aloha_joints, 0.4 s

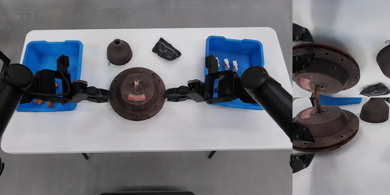R joints -49 -33 63 -54 -115 54 -3, 481 -89 54, 15 71 -69, -13 -68 -72, 20. L joints -44 35 -43 -52 100 66 4, 480 157 53, 13 -66 -74, 14 -73 67, 19. Camera 147 5 864, 38 -1 -93, -1 -100 0
[-0.773, 0.605, -0.756, -0.902, 1.741, 1.160, 0.062, 0.18, -0.850, -0.575, 1.091, -0.945, -2.002, 0.943, -0.049, 0.19]

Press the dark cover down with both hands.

[-0.782, 0.594, -0.775, -0.873, 1.707, 1.150, 0.022, 0.19, -0.854, -0.551, 1.107, -0.902, -1.972, 0.938, -0.010, 0.20]
